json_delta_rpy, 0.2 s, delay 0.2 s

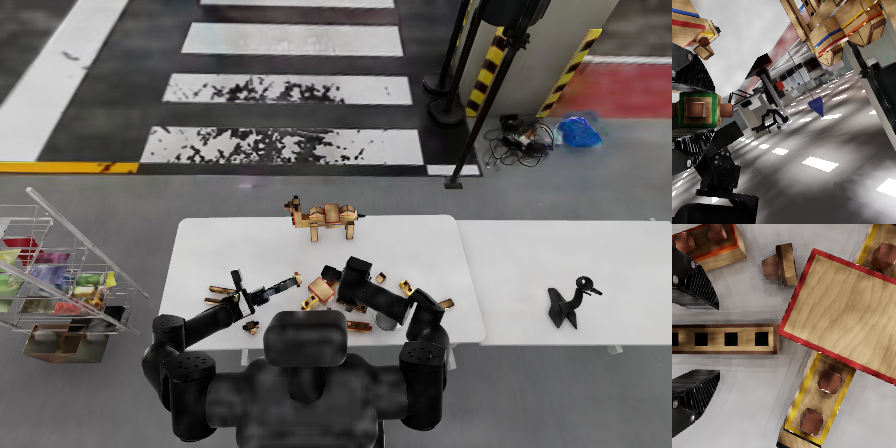R 409 -148 43, 1 0 -100, 91 -41 1, 54. L 443 75 184, 37 -92 13, -50 -8 86, 31. Camera -94 -38 1429, 53 -4 -85, -4 -100 2

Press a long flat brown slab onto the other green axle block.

{"right": {"position": {"x": 0.2, "y": 0.2, "z": -5.2}, "grip": 0.57}, "left": {"grip": 0.17}}
